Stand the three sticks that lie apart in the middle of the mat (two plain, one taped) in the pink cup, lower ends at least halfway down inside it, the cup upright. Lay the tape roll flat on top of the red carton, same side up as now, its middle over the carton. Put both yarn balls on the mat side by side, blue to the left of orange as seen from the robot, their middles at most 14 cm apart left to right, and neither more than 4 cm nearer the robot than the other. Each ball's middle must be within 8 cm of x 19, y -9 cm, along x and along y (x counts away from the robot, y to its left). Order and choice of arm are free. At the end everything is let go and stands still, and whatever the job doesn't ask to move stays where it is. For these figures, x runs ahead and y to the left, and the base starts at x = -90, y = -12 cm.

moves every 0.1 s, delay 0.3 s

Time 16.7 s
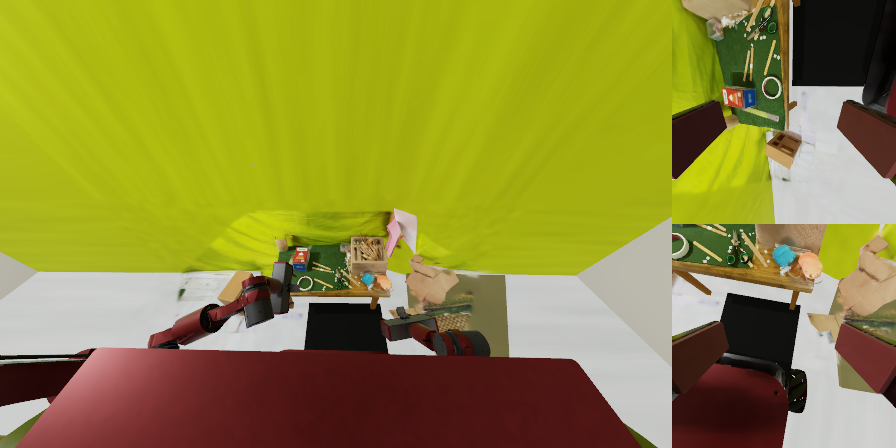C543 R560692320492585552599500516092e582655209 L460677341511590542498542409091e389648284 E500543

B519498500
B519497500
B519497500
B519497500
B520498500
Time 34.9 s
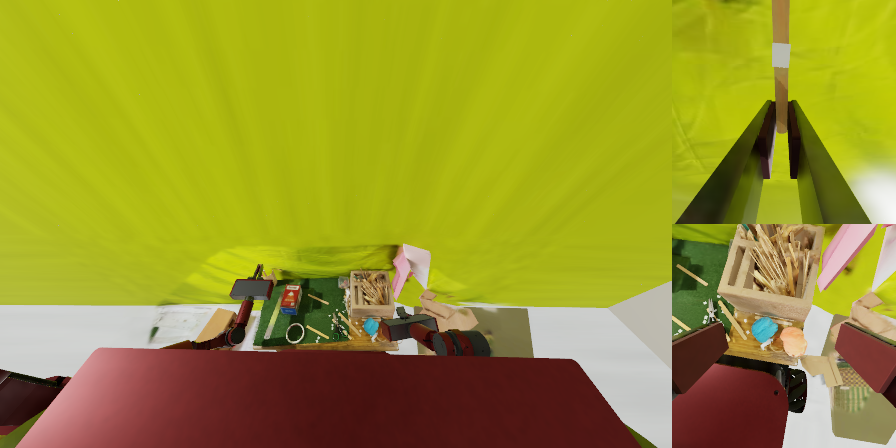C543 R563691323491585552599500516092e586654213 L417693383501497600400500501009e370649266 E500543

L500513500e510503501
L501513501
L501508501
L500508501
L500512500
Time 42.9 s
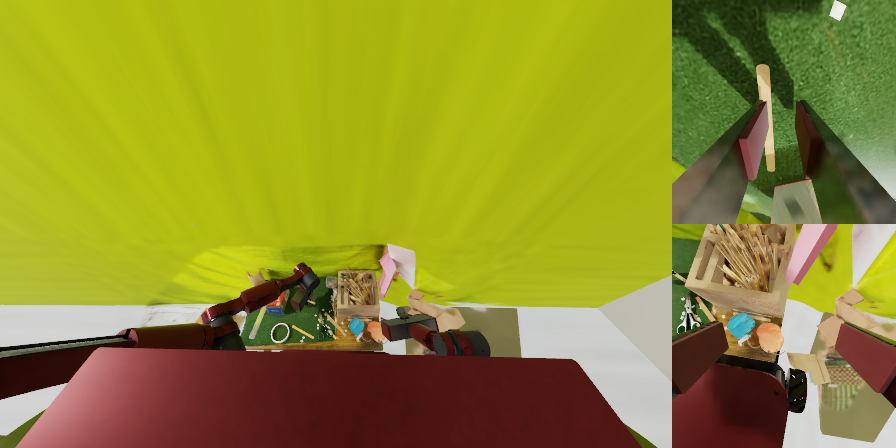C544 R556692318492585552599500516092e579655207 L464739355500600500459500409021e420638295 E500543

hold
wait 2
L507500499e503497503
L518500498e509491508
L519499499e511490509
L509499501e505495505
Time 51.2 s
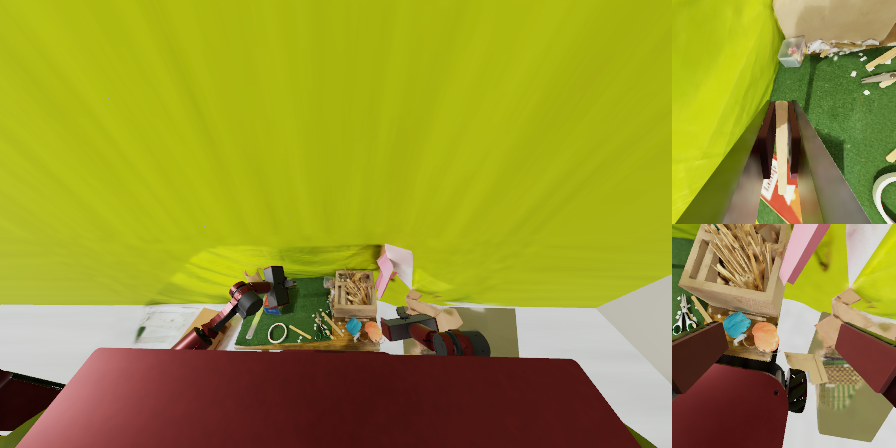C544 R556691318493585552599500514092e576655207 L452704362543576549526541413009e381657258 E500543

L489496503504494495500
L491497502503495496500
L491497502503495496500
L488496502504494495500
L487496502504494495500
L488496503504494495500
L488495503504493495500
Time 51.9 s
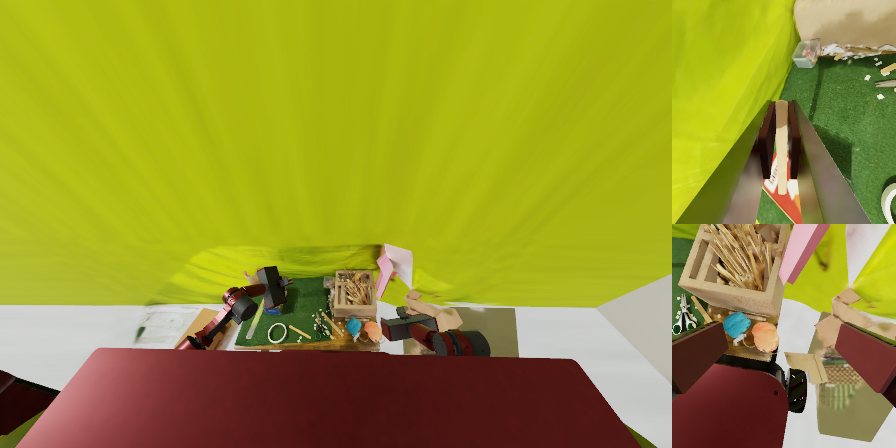C544 R556691318493585552599500514092e576655207 L447702364544569557538544418009e381658251 E500543

L487495503504493495500
L488496503504494494500
L488496503504494494500
L488495503504494495500
L488495502504494495500
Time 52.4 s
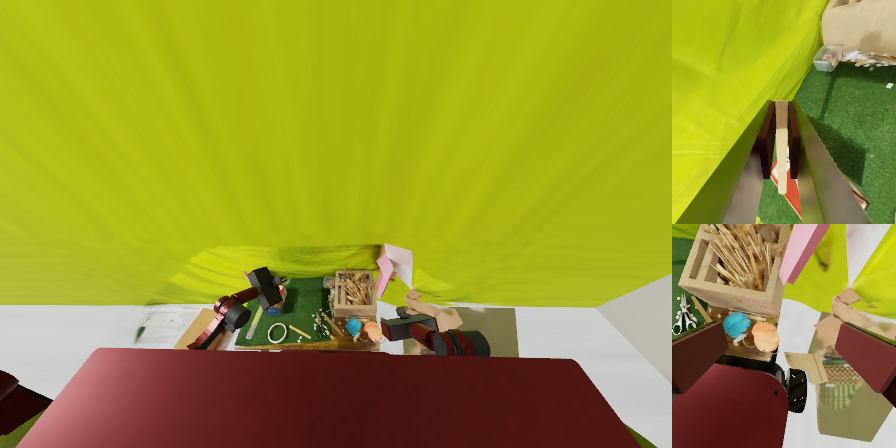C544 R556691318493585552599500514092e576655207 L440699367543560568552545427009e382659242 E500543

L488495502504493494500
L488496503504493495500
L488496503504494495500
L488495503504494494500
L487494503504494494500
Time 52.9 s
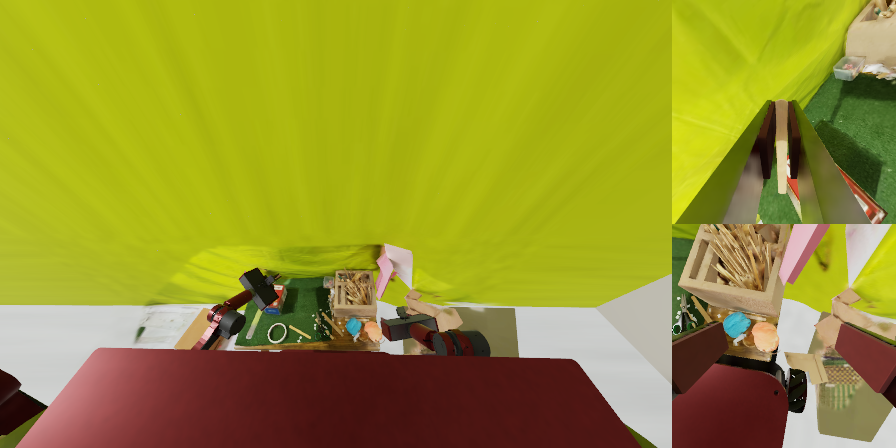C544 R556691318493585552599500514092e576655207 L433696369540550577565544438009e384659235 E500543

L487495503504494495500
L487495503504493495500
L488495503504493494500
L488495503504494494500
L488495503504494495500
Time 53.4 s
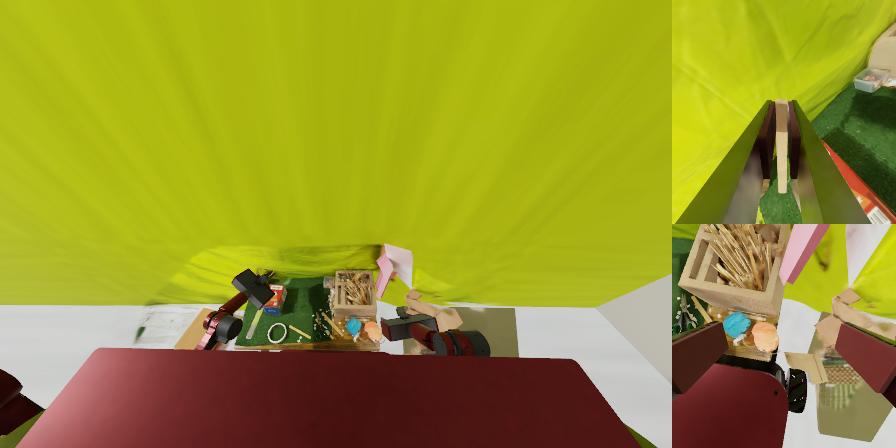C544 R556691318493585552599500514092e576655207 L426693371535539585576541449009e388659230 E500543

L488495503504494495500
L488495503504494495500
L487495503504493495500
L487495503504493494500
L487495503504494494500
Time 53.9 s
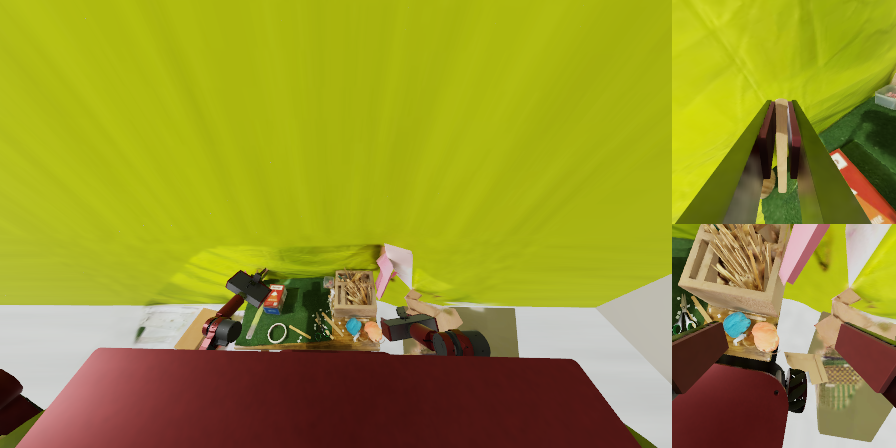C544 R556691318493585552599500514092e576655207 L420690373528529591585536462009e393659227 E500543

L487495503504494495500
L488495504505493495500
L488495504505493494500
L488496503504494494500
L487495503504494495500
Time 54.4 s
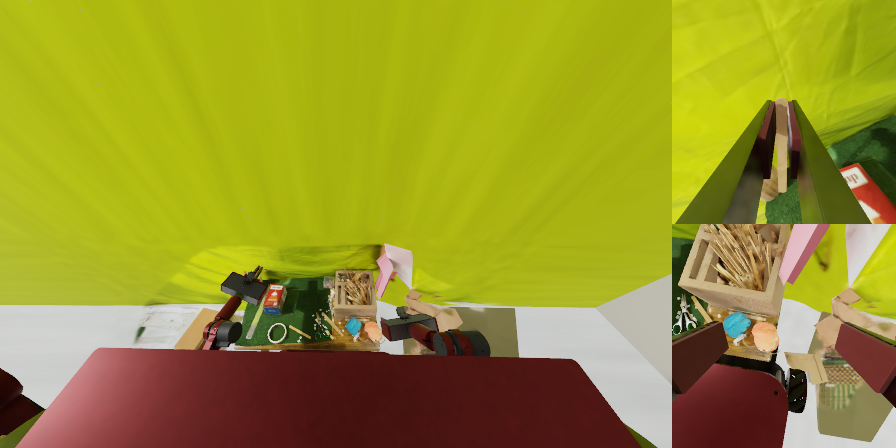C544 R556691318493585552599500514092e576655207 L412688375519520596592529475009e398659226 E500543

L487494503504494495500
L487495503504493494500
L488495503504493494500
L488494504504494494500
L487495503504494495500
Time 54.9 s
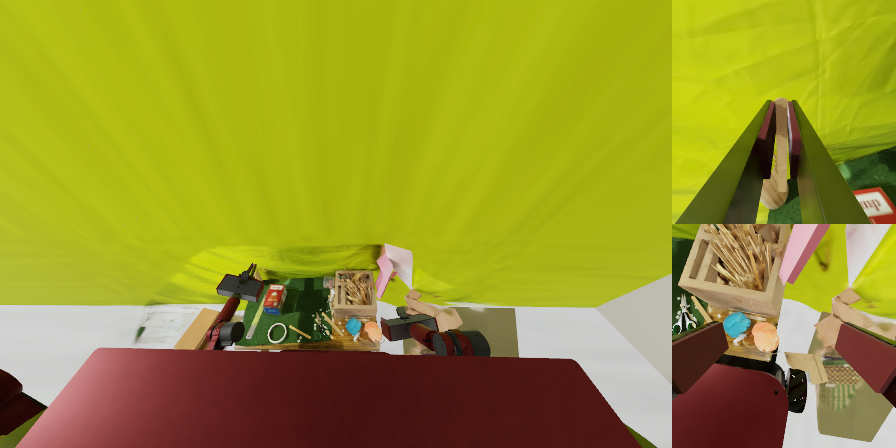C544 R556691318493585552599500514092e576655207 L405685377509511599597520489009e403658227 E500543

L487495503504494495500
L488495504505494494500
L487496504505493494500
L487497503504493495500
L487497503504494495500
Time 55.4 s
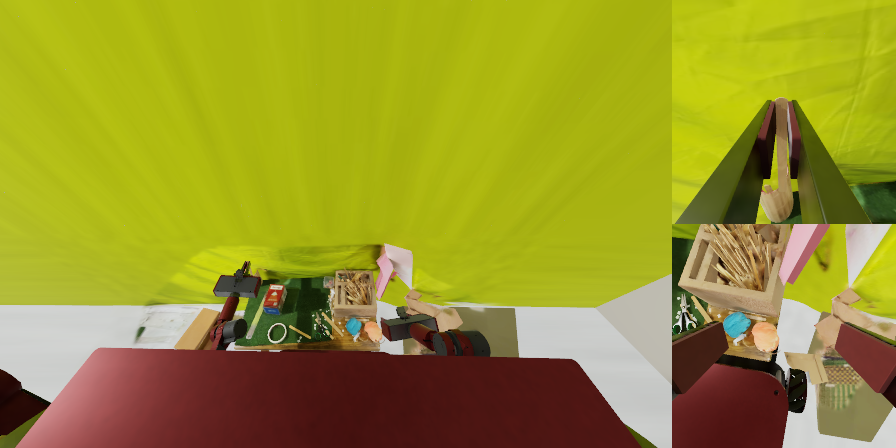C544 R556691318493585552599500514092e576655207 L399682379498503600599510502009e408658229 E500543

L491504503503496497500
L495511502
L496512502500499499500
L495512502
L496512502501500499500
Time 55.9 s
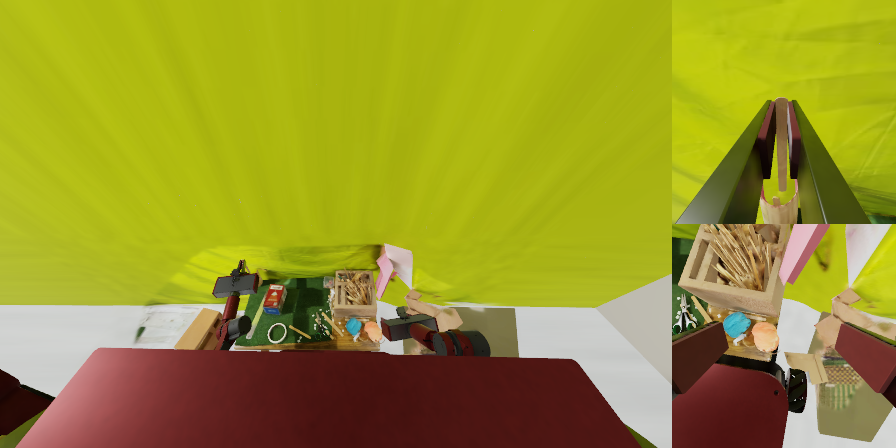C544 R556691318493585552599500514092e576655207 L393683380488497599599502512009e411658233 E500543

L496512502
L497510502501499499500
L498510501
L499512501
L500513501
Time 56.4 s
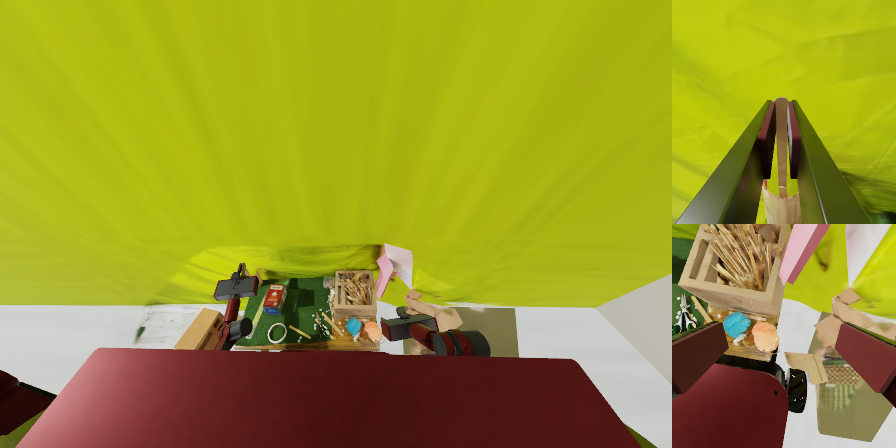C544 R556691318493585552599500514092e576655207 L390690381486497599599500514009e407659237 E500543

L500513501
L500513501
L500513501
L500513501
L500511501
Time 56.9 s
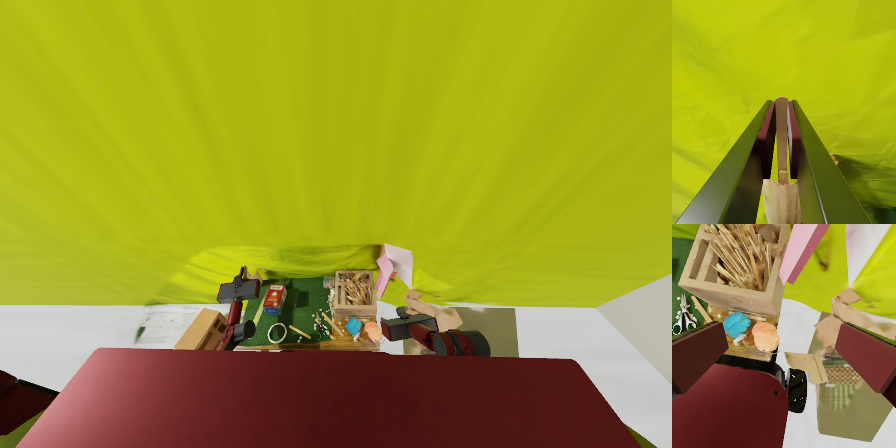C544 R556691318493585552599500514092e576655207 L390697382486496599599499514009e405659241 E500543

L500511501
L500513501
L500513501
L500512501
L500504501500500500513
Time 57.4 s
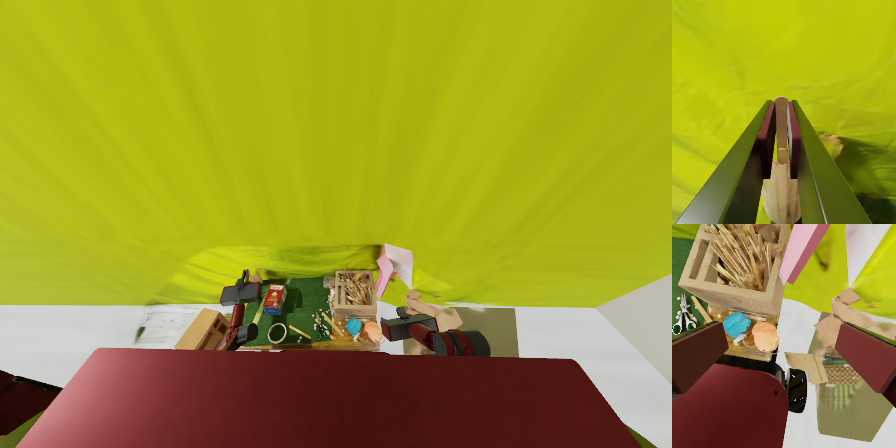C544 R556691318493585552599500514092e576655207 L390704382486496599599499514009e402659246 E500543

L500499501500500500513
hold
hold
hold
hold
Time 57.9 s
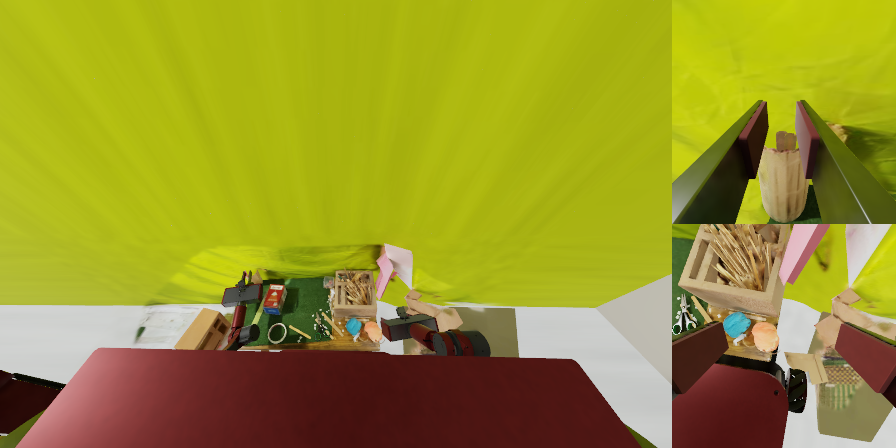C544 R556691318493585552599500514092e576655207 L390708382486496599599499514022e401659249 E500543

L505491490499501501500
L510481481498502502500
L523475476495507506500
L532471475492511510500
L536470474491512511500
L536471475491512511500
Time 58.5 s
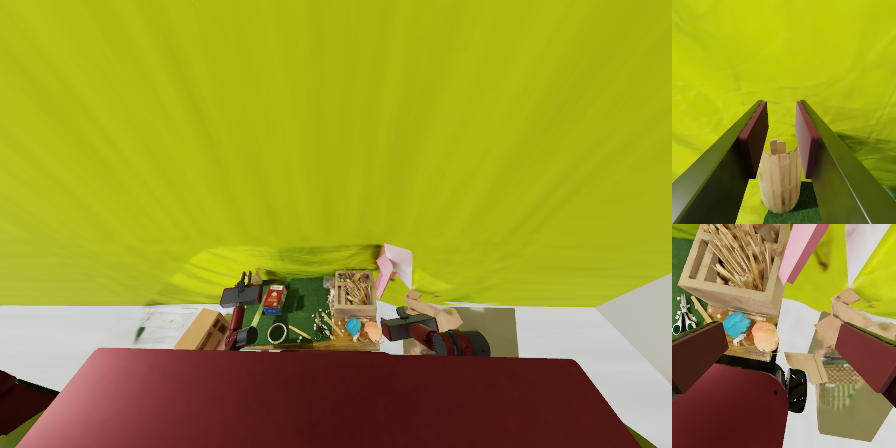C544 R556691318493585552599500514092e576655207 L393701378489498599599503511022e403659239 E500543

L535469475491512511500
L536470476491512511500
L536470476491511511500
L536470476491512511500
L535469476491512511500
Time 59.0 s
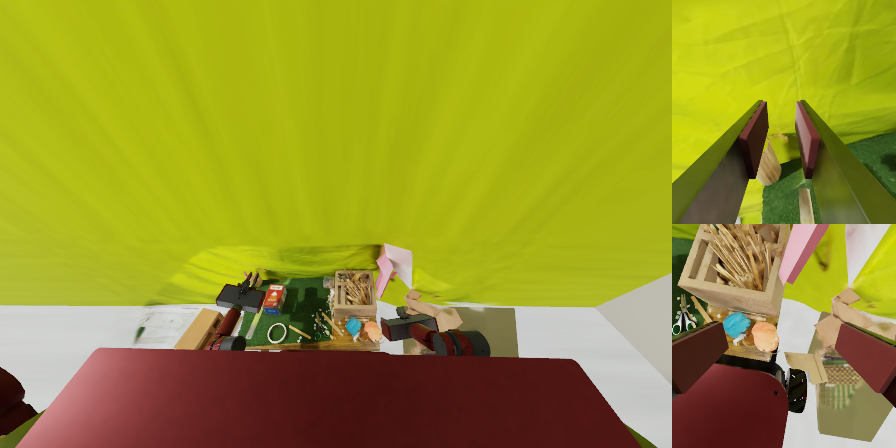C544 R556691318493585552599500514092e576655207 L412684364511514598596524486021e408656215 E500543

L535470477491512511500
L527477483493509508500
L519483488496506506500
L509492494498503503500
L502498498
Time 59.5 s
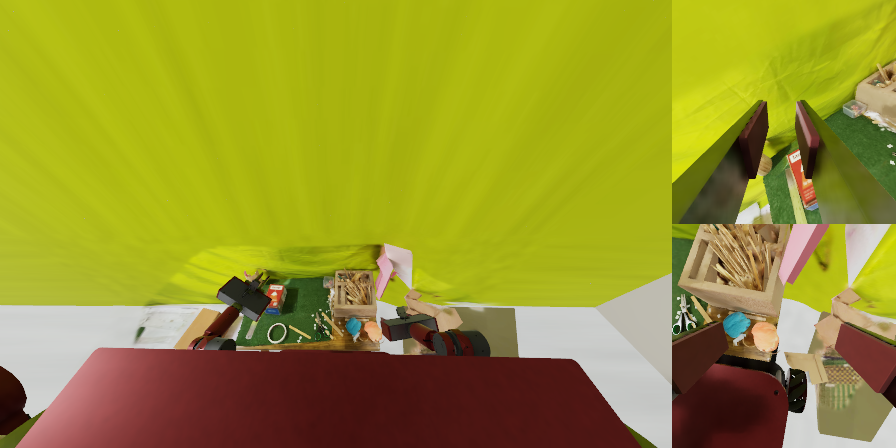C544 R556691318493585552599500514092e576655207 L430667352527533591584539461021e414653206 E500543

hold
hold
hold
L504506501499501501500e500501502
L516521502496506505500e499503510
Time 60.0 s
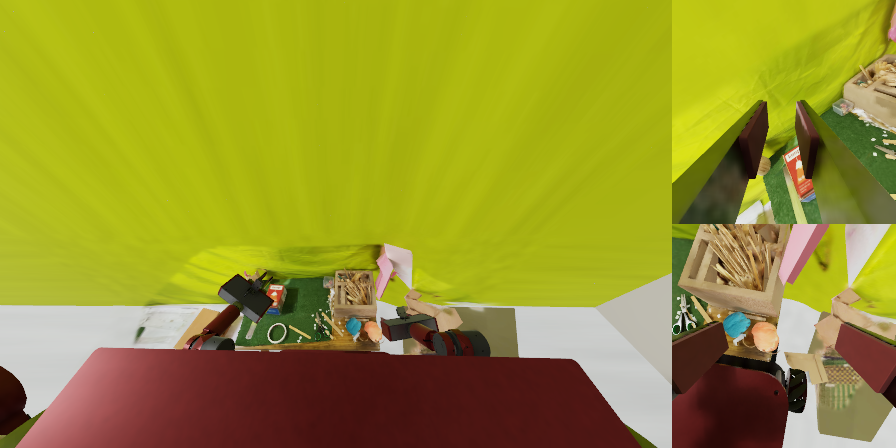C544 R556691318493585552599500514092e576655207 L434664349530536589580541457021e416653207 E500543

L531541502491512510500e498506519
L542557501487516514500e498508528
L546568497485521518500e497509536
L544574491483525522500e497509542
L537575485482527524500e497508546
L525572480482529525500e496505548
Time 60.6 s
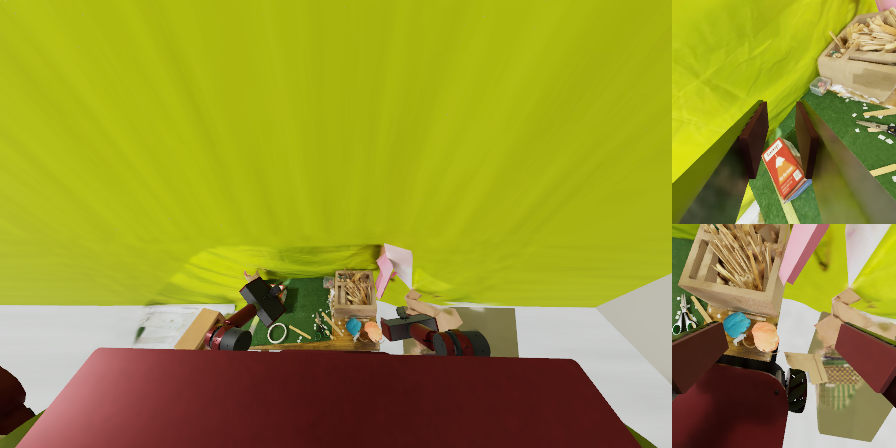C544 R556691318493585552599500514092e576655207 L449685348538555575561546435021e416655216 E500543

L510566476482529526500e496503549
L495556476482528526500e497500548
L483544478483526524500e497498546
L475533481484522521500e497497539
L473522485487518518500e498496533
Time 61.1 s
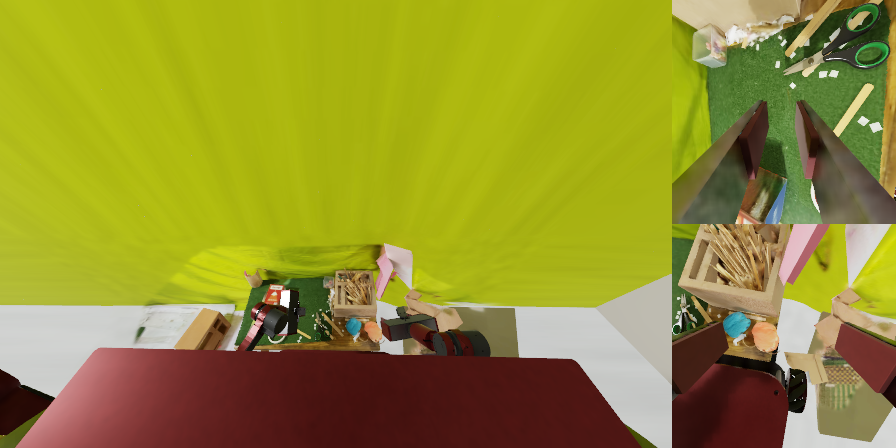C544 R556691318493585552599500514092e576655207 L462725336530591529496532405021e415658239 E500543

L477511491491513514500e498496524
L486504497495507508500e499497515
L495501500498502503500e500499506
hold
hold
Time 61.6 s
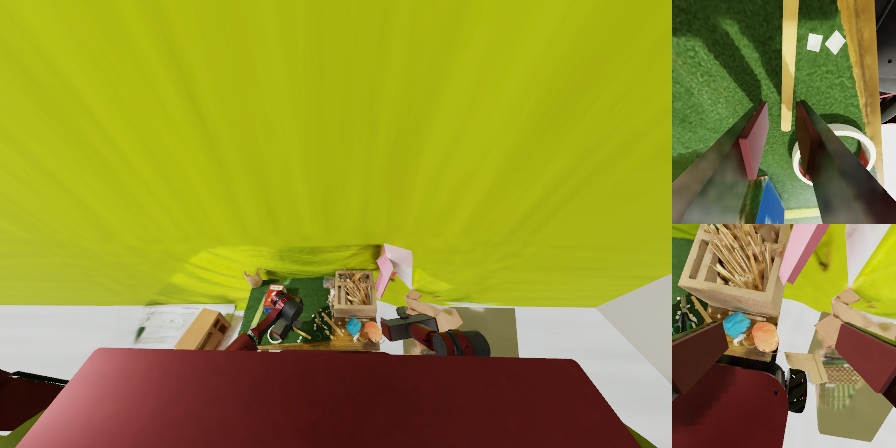C544 R556691318493585552599500514092e576655207 L450738328502600501457502410021e414657256 E500543

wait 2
L499501500
L499502499
L499502499
L499502500
L499502500
L499502500
L499502500
L500502500
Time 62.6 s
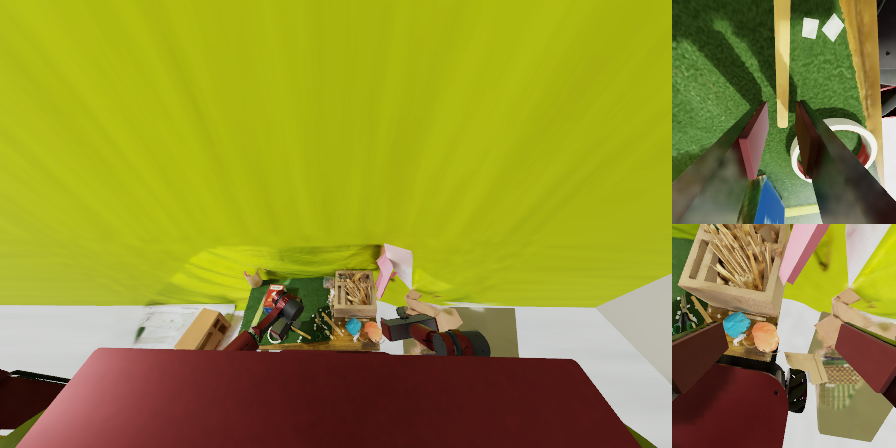C544 R556691318493585552599500514092e576655207 L449739328500600500455500410021e414657258 E500543

L500503500
L500503500
L500503500
hold
L500501500
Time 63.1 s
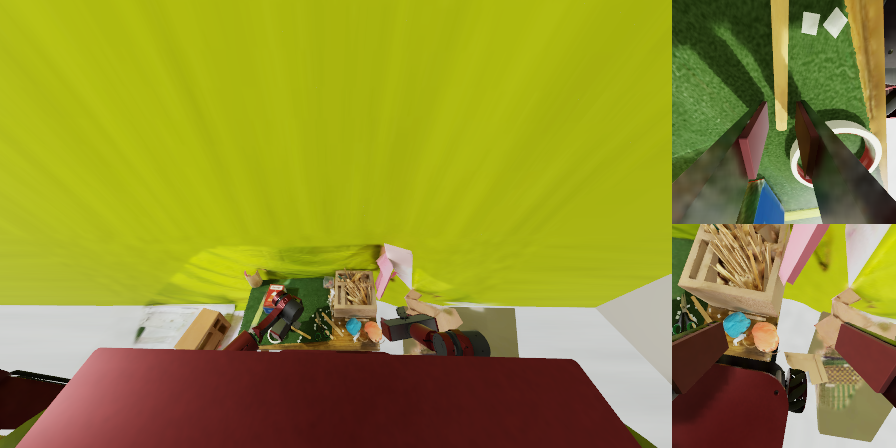C544 R556691318493585552599500514092e576655207 L449741327500600500455500411021e414657258 E500543

L500502500
L500503500
L500502500
L500502500
L500500500
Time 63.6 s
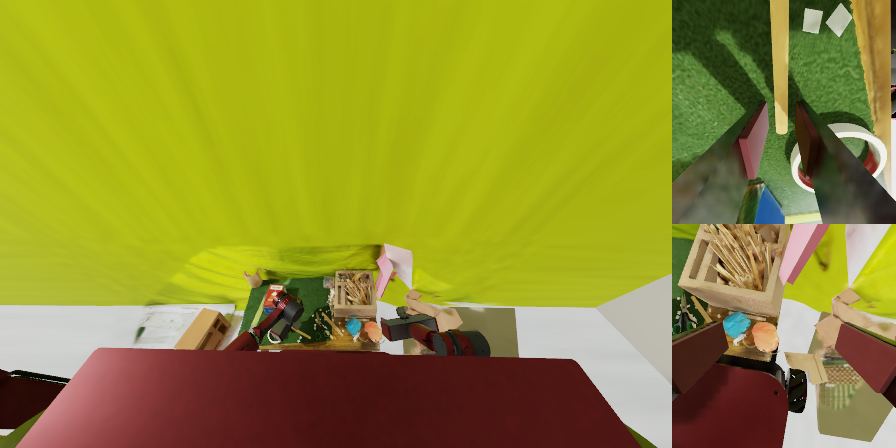C544 R556691318493585552599500514092e576655207 L449742327500600500455500411021e414657258 E500543

L500500500
hold
hold
L500500500500500500485
L500500500500500500485
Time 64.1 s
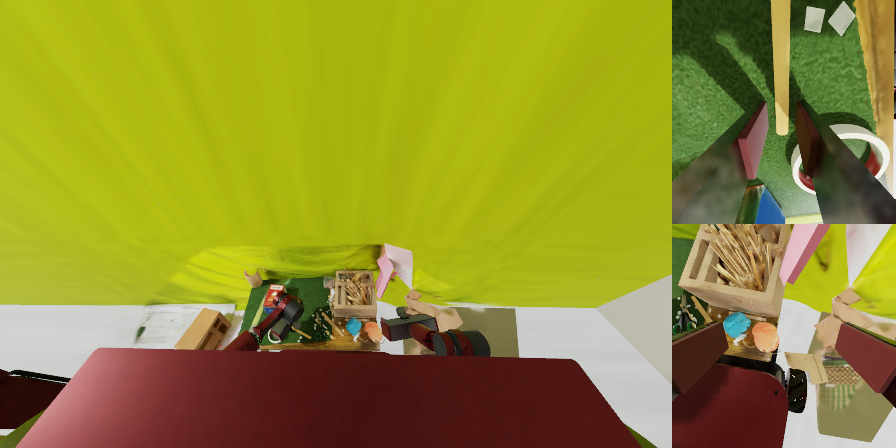C544 R556691318493585552599500514092e576655207 L449742328500600500455500411022e414657258 E500543

L500500500
hold
hold
hold
L499489501503502501500
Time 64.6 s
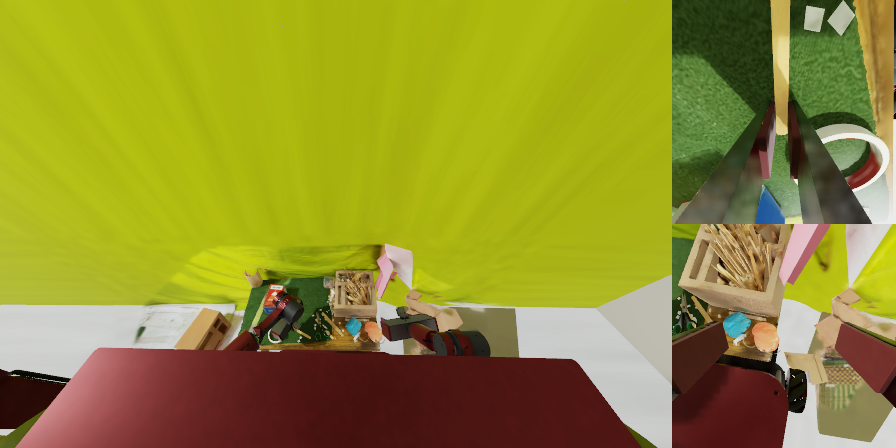C544 R556691318493585552599500514092e576655207 L449742328500600500455500411009e413657258 E500543

L498478502505504503500
L497472502509506505500
L496468503513509507500
L493469504514510508500
L490470507514509508500
L486472510514509508500
L483474513515510508500
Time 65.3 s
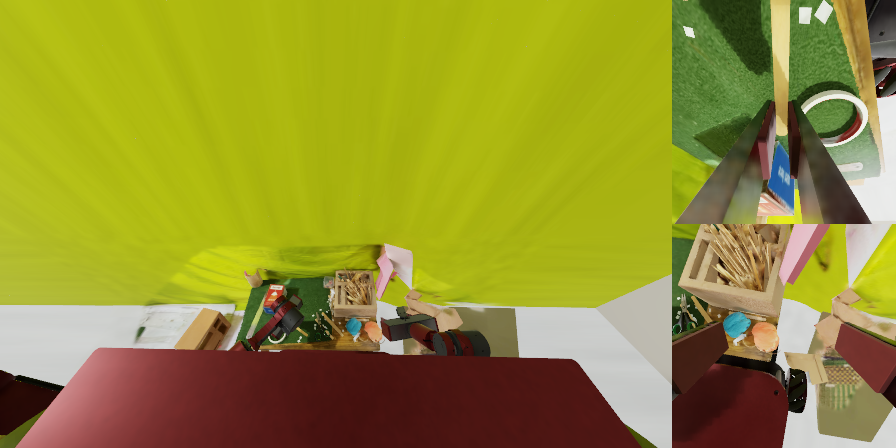C544 R556691318493585552599500514092e576655207 L447729330493598517445511417009e410659251 E500543

L480478516515510508500
L478482518514510508500
L483488513510508506500
L489493508506505503500
L491495507505503503500
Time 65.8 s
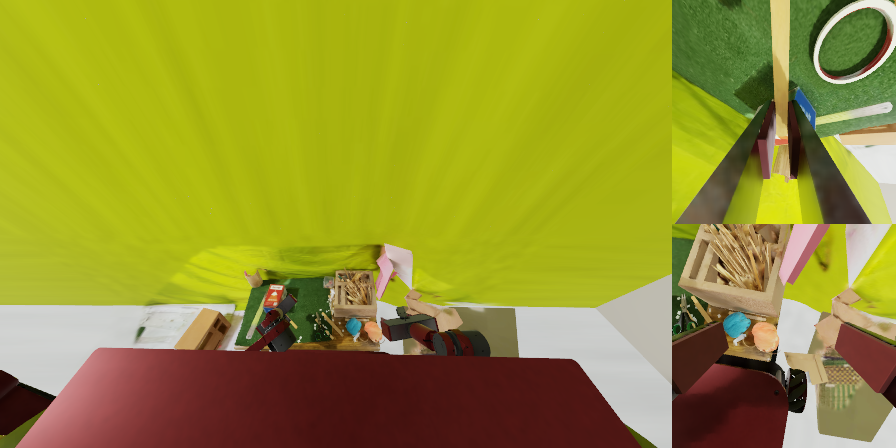C544 R556691318493585552599500514092e576655207 L439714337485588546429523433009e398660245 E500543

L492495506505503503500
L493495505504503502500
L494496505504502502500
L496497504503502501500
L496497503502502501500
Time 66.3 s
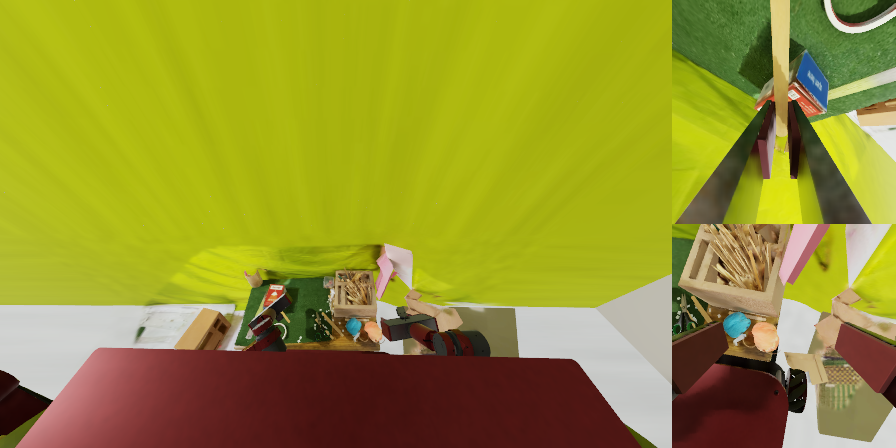C544 R556691318493585552599500514092e576655207 L433710342485580558422526443009e389660244 E500543

L495497503502502502500
L496497503503502502500e499500495
L497497503503501501500e500500494
L497498502502501501500
L497498503
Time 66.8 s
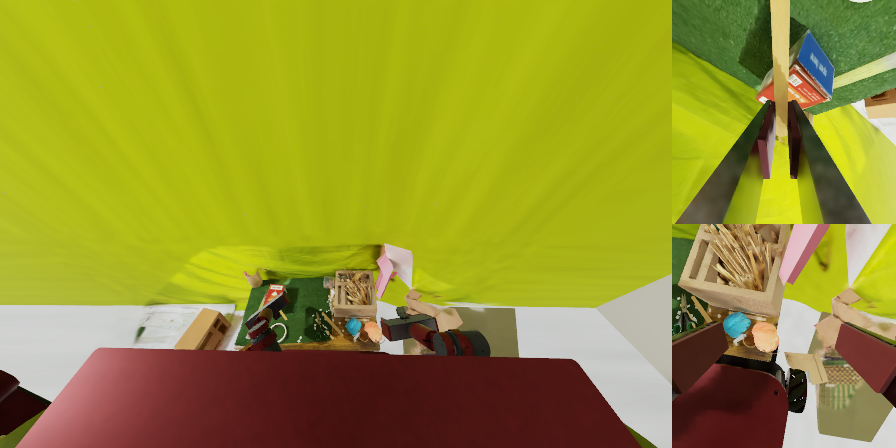C544 R556691318493585552599500514092e576655207 L431709344485576563419527447009e385660244 E500543

L497498503501501501500
L498498502502501501500
L498498501
L498499501501501500500
L498499502501501501500
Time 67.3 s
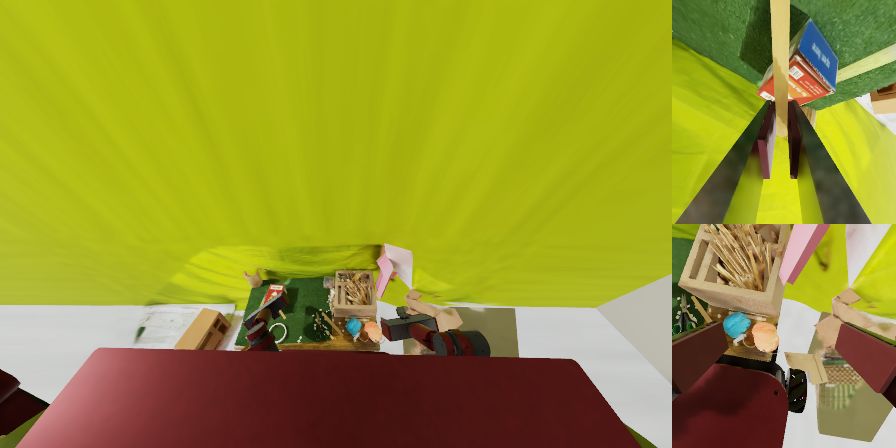C544 R556691318493585552599500514092e576655207 L429707345485574566418528450009e384659243 E500543

L498499502501501501500
L498498501
L498498501501501500500e500500495
L499499502502501501500e501500495
L498499501
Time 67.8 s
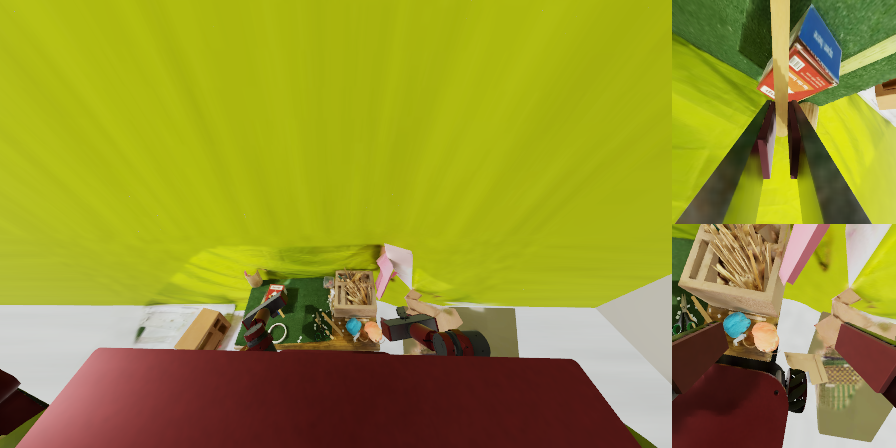C544 R556691318493585552599500514092e576655207 L428707347485572567417528452009e383659243 E500543

L498498501
L498499501501501500500
L499499502
L499499501501501501500
hold
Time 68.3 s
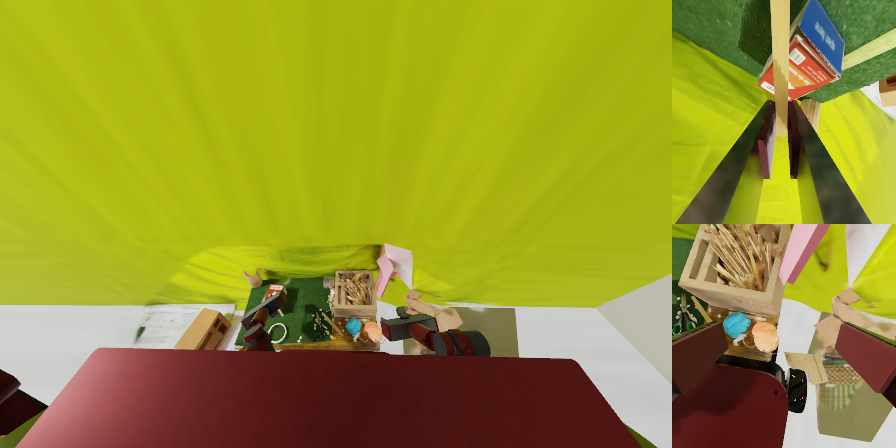C544 R556691318493585552599500514092e576655207 L428706347486571569416528454009e382659242 E500543

hold
hold
hold
L494495505504501502500
L489490510507503504500
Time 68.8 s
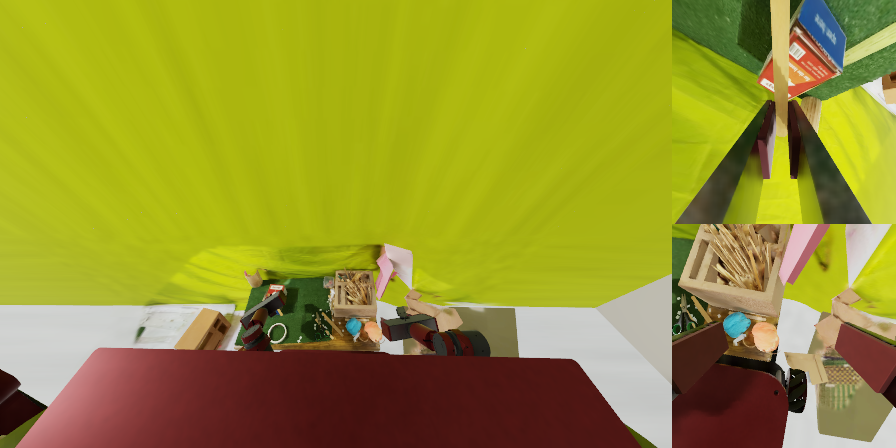C544 R556691318493585552599500514092e576655207 L427705348486570570415528455009e380659242 E500543

L483485515510505507500
L479482518513507508500
L477481519514507509500
L477481518513507510500
L478481519513507509500
L478481519514507509500
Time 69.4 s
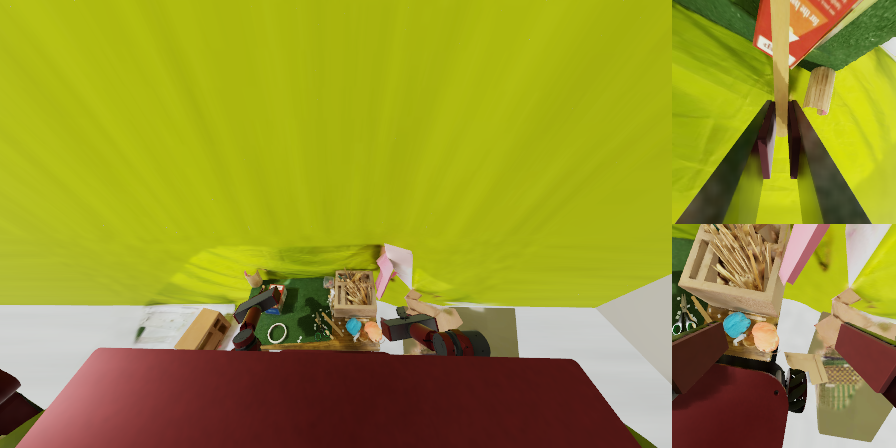C544 R556691318493585552599500514092e576655207 L420698355486554583409527467009e371657242 E500543

L477481519514507510500
L478481518513507510500
L478480519513507509500
L478480519514507509500
L484486514510505507500
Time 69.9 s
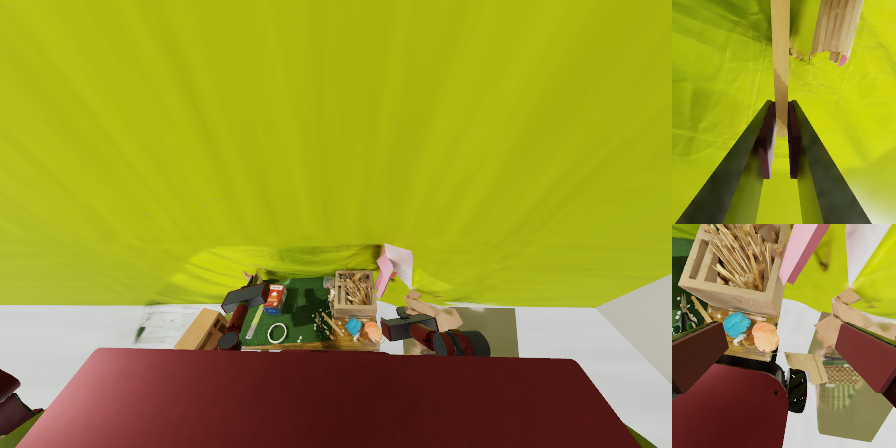C544 R556691318493585552599500514092e576655207 L408688365491529595403518485009e357651245 E500543

L489491509507503505500
L490493508506503504500
L491493508505503504500
L491494508505502504500
L491499508505502503500
